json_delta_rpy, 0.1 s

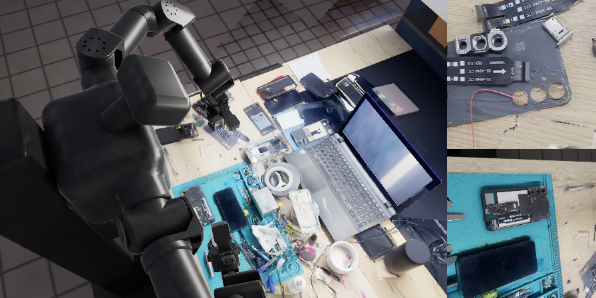R 147 -203 137, 12 65 -75, 98 -18 0, 33. L 354 280 14, 0 1 -100, -99 -14 0, 33. Camera 33 -476 1231, 21 46 -87, 91 -41 0

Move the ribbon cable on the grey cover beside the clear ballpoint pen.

{"right": {"grip": 0.32}, "left": {"position": {"x": -0.1, "y": -0.5, "z": -0.7}, "grip": 0.32}}
